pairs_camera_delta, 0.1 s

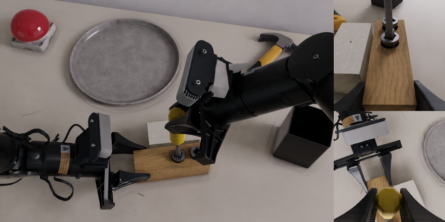R 15 11 510, -69 26 68, 21 -82 53, 24. L -50 98 625, 87 12 48, 16 84 -51, 48. Camera 632, 0 -51 -86

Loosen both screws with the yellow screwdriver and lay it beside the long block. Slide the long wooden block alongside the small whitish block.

R: position x=-4 y=-13 z=-22 rotation rx=+0.8 ry=+1.0 rz=+4.4 grip=-24 | L: rotation rx=+0.1 ry=+0.0 rz=+0.0 grip=-43
